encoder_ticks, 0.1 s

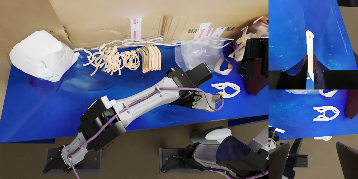R joints -33 91 111 -87 -16 -31, 270 -372 298, 46 3 -89, 3 -100 -2, 87. L joints -59 128 109 -55 16 47, 222 -191 77, -11 -37 -92, -95 31 -2, 8. Camera 56 -13 811, 28 0 -96, 0 -100 0
1671,3087,3314,1059,1865,1692,87,1373,3499,3288,1417,2231,2579,8

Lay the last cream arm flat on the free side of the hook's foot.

1671,3087,3314,1059,1865,1692,87,1366,3557,3297,1472,2267,2618,1
